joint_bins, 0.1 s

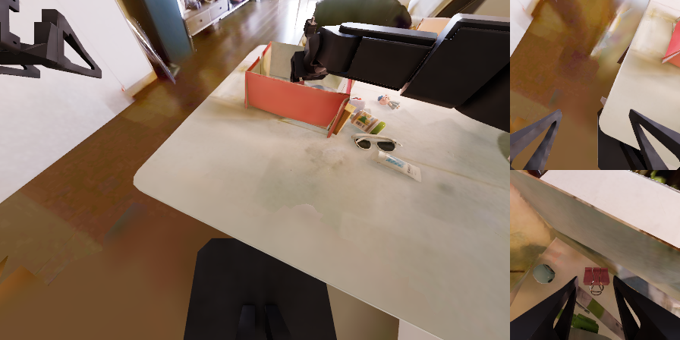R joints -81 27 89 -80 -87 -43 45, 744 -130 39, 61 11 -79, 18 -98 0, 52. L joints 85 -74 -65 132 78 56 -89, 477 333 195, 51 0 -86, 1 -100 0, 99. Torso joints 160. Base. Camera 217 26 328, 50 -1 -87, 0 -100 1

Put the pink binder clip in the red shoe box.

128 128 128 128 129 128 128 141 128 128 128 128 128 128 128 252 128 128 128 128
